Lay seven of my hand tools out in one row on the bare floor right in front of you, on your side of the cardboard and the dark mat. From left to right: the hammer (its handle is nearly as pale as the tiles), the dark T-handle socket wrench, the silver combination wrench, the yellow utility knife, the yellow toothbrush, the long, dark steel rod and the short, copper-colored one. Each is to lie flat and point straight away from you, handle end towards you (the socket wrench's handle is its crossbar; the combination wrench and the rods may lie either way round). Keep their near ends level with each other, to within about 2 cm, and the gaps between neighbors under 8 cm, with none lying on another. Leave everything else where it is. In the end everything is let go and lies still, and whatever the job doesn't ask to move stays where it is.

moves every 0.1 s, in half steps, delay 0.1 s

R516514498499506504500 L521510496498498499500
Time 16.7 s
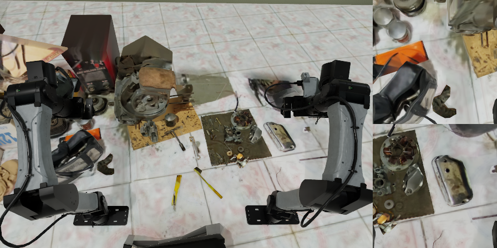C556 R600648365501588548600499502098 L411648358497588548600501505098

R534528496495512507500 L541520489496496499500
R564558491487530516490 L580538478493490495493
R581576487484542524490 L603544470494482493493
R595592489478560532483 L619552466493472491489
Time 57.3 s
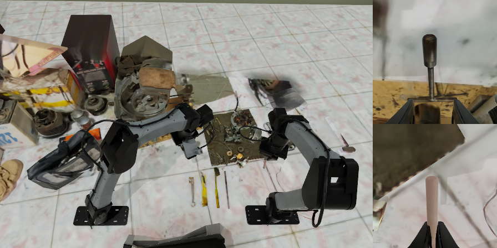C556 R583704342500600499595500468008 L498703365485595527413500451032

R392508372499462502493 L508508507
R398516368497466501493 L508508507
R407532377496476500493 L508508507
R417548385496484500493 L508508507
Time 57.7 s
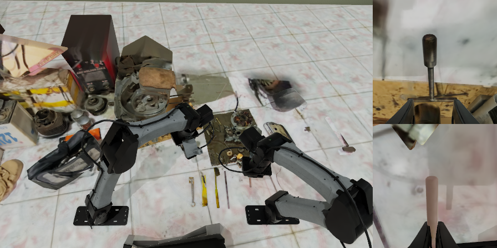C556 R564706321500600500600500499008 L498703365485595527413500451032

R442564419497496501493 L506508507
R458576453500504504493 L503504503
R476568486502512505493
R479556498503510508493
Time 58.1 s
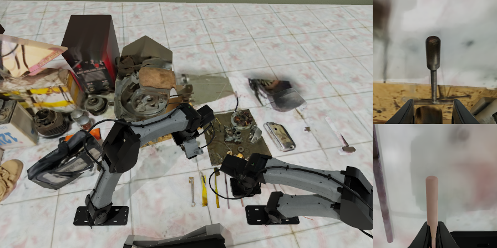C556 R559717310504600497600496505008 L499704366484595527413499451032

R482540501503506508493
R490534498501504503493
R494524498
R497516497
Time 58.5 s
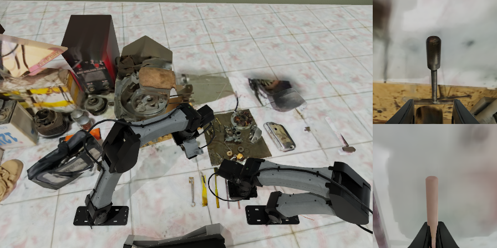C556 R558721310504600498600496502008 L499704366485595527412499452032

R497514497
R498514495
R498514495
R498514495
R497514497
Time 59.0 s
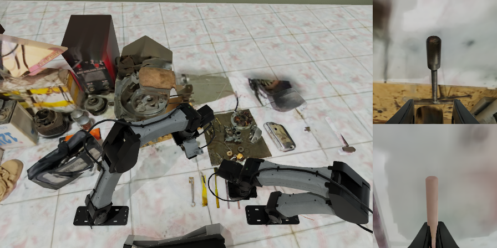C556 R558721310504600498600496501008 L499704366485595527412499452032

R497514497
R492508499501498509508 L492518514
R486500503505498515500 L484536528
R486496503505498515518 L476558538
R489494500504498512518 L472578536
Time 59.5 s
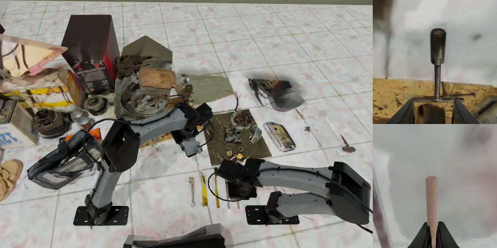C556 R557720311500600500600500501014 L497706370486595528413502451032

R495470496501498507511 L481578525
R498446495 L492568514
R525420523 L499552508
R555408550499496502500 L498544506
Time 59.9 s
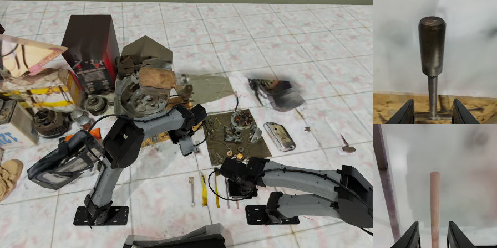C556 R555714312496600502600504501025 L494715374485595528413500451032

R601430577498492495500 L495542502
R620454583495480491500 L490544498495500502500
R624478589495470491506 L490544492494500504500
R618488597496462494506 L490544487491500505500
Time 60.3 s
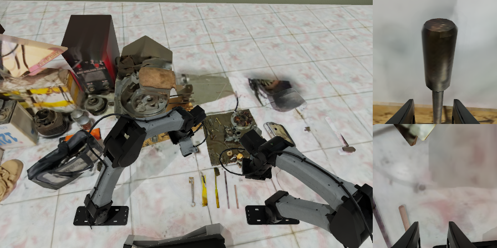C556 R574704329499600502599501488027 L494719376485595528413501451032

R615492605501458496506 L491542486491500507500
R617492612506458496500 L490546483488500508500
R624492610510460496500 L490546483488500508500
R634492608513462494500 L490544483489500506500
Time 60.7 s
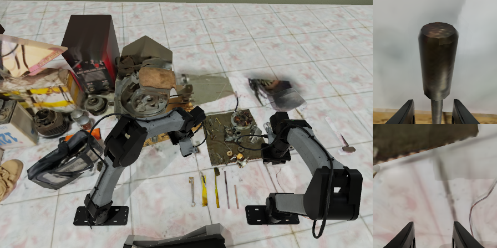C556 R595704345501600498600499495033 L494719376485595528413500451032

R642494596513466494506 L490544483489500506500
R646494587511468494506 L490544483489500506500
R652494578511470494506 L490544483489500506500
R655494571509472493500 L490544483489500506500
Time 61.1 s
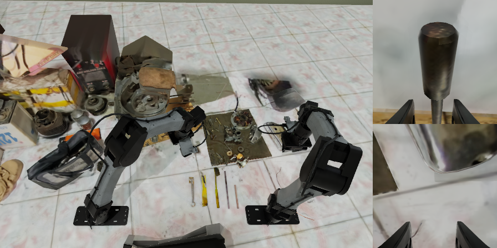C556 R620704358503600501600497501039 L494719376485595528413500451032

R657494561509474493505 L490544483489500506500
R656494556507474492500 L490544483489500506500
R657494548507476494500 L490544483489500506500
R655494543505478493500 L490544483489500506500
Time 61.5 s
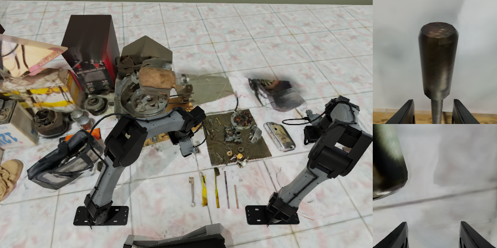C556 R648703367508600505600492506044 L494719376485595528413500451032

R653496533503480497505 L490544483489500506500
R649498525501480498505 L490544483489500506500
R630500520499482502500 L490544483489500506500
R611504512499484504500 L490544483489500506500
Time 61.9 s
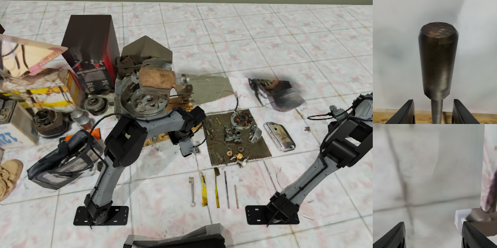C556 R677703373513599508599486509048 L494719376485595528413500451032

R571504505498484506500 L490544483489500506500
R542506502496486509500 L490544483489500506500
R507506499496488511500 L490544483489500506500
R489506500498490510500 L490544483489500506500
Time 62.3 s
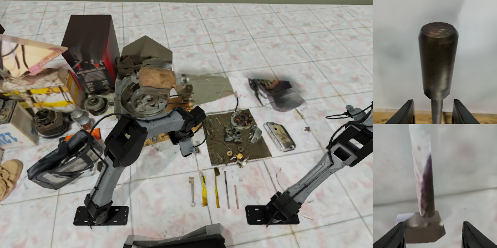C556 R692702374515599508598484512048 L494719376485595528413500451032

R475510497497492512500 L490544483489500506500
R480508501499494508500 L490544483489500506500
R485502505501494507500 L490544483489500506500
R486502507502494505500 L490544483489500506500
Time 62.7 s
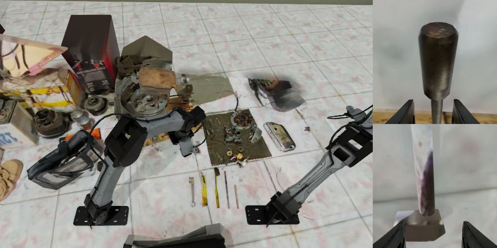C556 R690703373512599506598487514048 L494719376485595528413500451032

R488502508502494505500 L490544483489500506500
R490502509503494503500 L490544483489500506500
R492502510503494503500 L490544483489500506500
R492502510505496504500 L490544483489500506500
R492502510505496504500 L490544483489500506500
R492502510503496503500 L490544483489500506500
R492502510505496504500 L490544483489500506500
R492502510505496504500 L490544483489500506500
R492502510505496504500 L490544483489500506500
R492502510505496504500 L490544483489500506500
R492502510505496504500 L490544483489500506500
R492502510503496503500 L490544483489500506500
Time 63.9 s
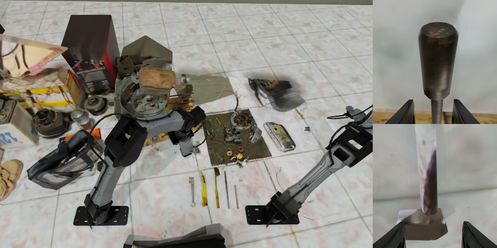C556 R690703373511599506598488514048 L494719376485595528413500451032

R494502509 L490544483489500506500
R495502507 L490544483489500506500
R496502505 L490544483489500506500
R496502505 L490544483489500506500
R496502505 L490544483489500506500
R496502505 L490544483489500506500
R496502505 L490544483489500506500
R499526504497498503500 L493530486492500503500
R501548503493496506500 L496514490495500502500
R502572501489496506500 L496514490495500502488
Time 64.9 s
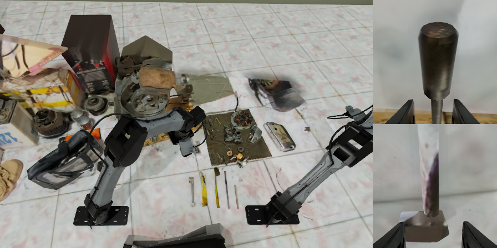C556 R689704373510599506598490515048 L494719376485595528413500451032

R504590500486496507500 L496516490495500502488
R506576500490498504500 L496516490495500502482
R506562500493498501500 L496516490495500502489
R506546500 L496518490495500502482
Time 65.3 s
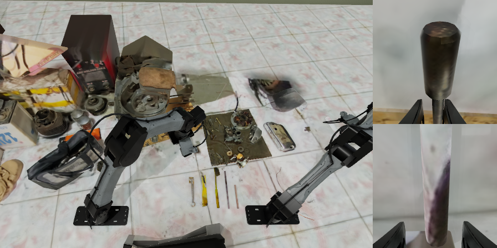C556 R689716373505600501599495516048 L494719376485595528413501451014

R506540502 L496518490495500502486
R507534503 L502486484492500503493
R506532500 L508452475489500506493
R504532500496498499500 L513418451488472497493
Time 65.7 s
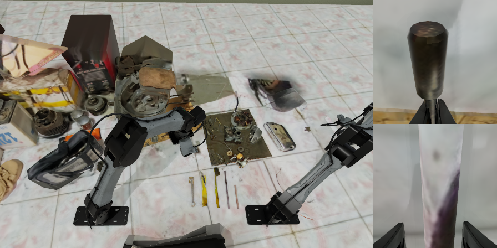C556 R689720373504600501599496516048 L494717376484595527413499451007

R501540496493498501500 L512394432490444487493
R500546496492498503500 L508416395488416482493
R498552495491500505500 L502430376485398479493
R498560495491500505500 L501444375487386478493
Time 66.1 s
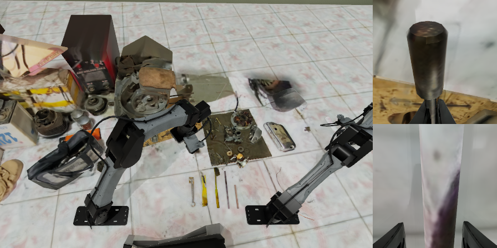C556 R689720373505600501598495517048 L497706367484597519431503428008

R498566495491500507500 L501456380490378477493
R498566495491500507500 L497472384489374480493
R497566492491500507500 L492482385487372484493
R495566491491500507500 L492484391486370488493
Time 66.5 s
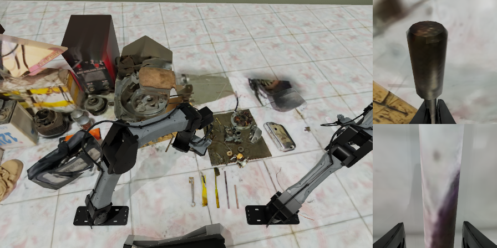C556 R689720373504600501599496517048 L498703351487599506481504402008

R495566491491500507500 L493484394485370490493
R495566491491500507500 L490482395486370492493
R495566491491500507500 L489482394484372496493
R495566491491500507500 L486484395485372500493
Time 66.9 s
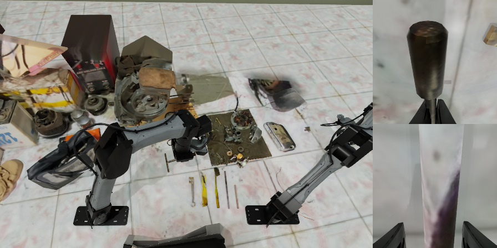C556 R689720373504600501599496517048 L497703337490599493540497408008

R495566491491500507500 L488488396484372502493
R495566491491500507500 L487504398483372506493
R495566491491500507500 L487518398481372510493
R495566491491500507500 L493542411481378514493
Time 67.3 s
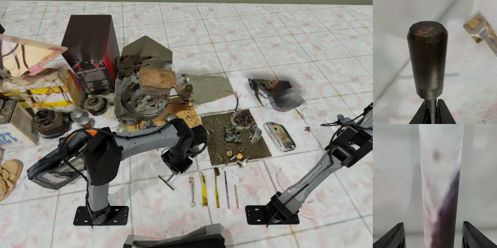C556 R689720373504600501599496517048 L494705323494598480585495447008

R495566491491500507500 L498560424481384514493
R495566491491500507500 L507568445485408511493
R495566491491500507500 L512566460491428507493
R495566491491500507500 L517550473496456500493
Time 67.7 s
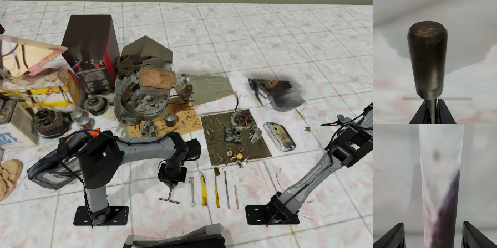C556 R689720373504600501599496517048 L492715315497596471600500492008

R495566491491500507500 L514544476496474499493
R495566491491500507500 L504538478494486504493
R495566491491500507500 L496538477494492509493
R495566491491500507500 L493528480494496509493
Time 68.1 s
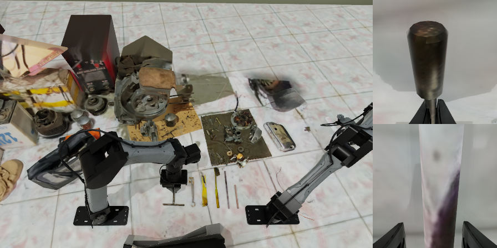C556 R689720373504600501599496517048 L494720314501596471600499501008

R495566491491500507500 L491522479494498509493
R495566491491500507500 L489522480493498508493
R495566491491500507500 L489522480493500508493
R495566491491500507500 L489520478493500508493
R495566491491500507500 L489520480493500508493
R495566491491500507500 L489522480493500508493
R495566491491500507500 L489522480493500508493
R495566491491500507500 L494496476497498497493
R495566491491500507500 L502470473499496487493
R495566491491500507500 L500474472498496488493
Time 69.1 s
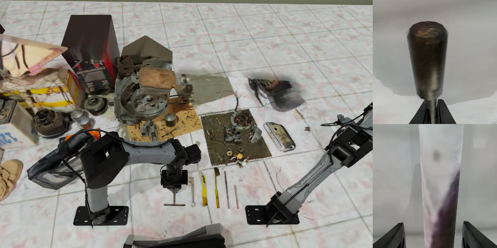C556 R689720373504600501599496517048 L494720313503596472600498503008

R495566491491500507500 L500480474499498493493
R495566491491500507500 L495500481496498500493
R495566491491500507500 L487516480494500509493
R495566491491500507500 L482524480493500512493
